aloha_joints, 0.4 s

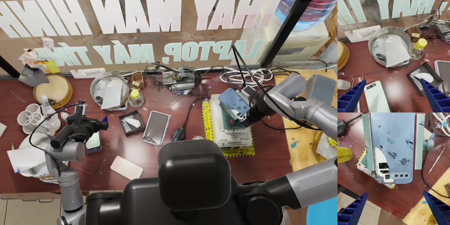R joints 62 -120 -65 -114 73 -64 89, 340 -345 270, 14 9 -99, 55 -84 0, 103. L joints -2 29 23 -125 47 75 101, 431 329 222, 76 -19 -62, -24 -97 0, 103. Camera -6 25 1287, 36 -2 -93, -9 -100 -1
[-0.036, 0.512, 0.409, -2.178, 0.815, 1.305, 1.767, 1.00, 1.081, -2.098, -1.136, -1.985, 1.277, -1.119, 1.556, 1.00]

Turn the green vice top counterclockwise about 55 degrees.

[-0.036, 0.512, 0.409, -2.178, 0.815, 1.305, 1.767, 1.00, 1.126, -2.166, -1.112, -1.971, 1.307, -1.030, 1.601, 1.00]
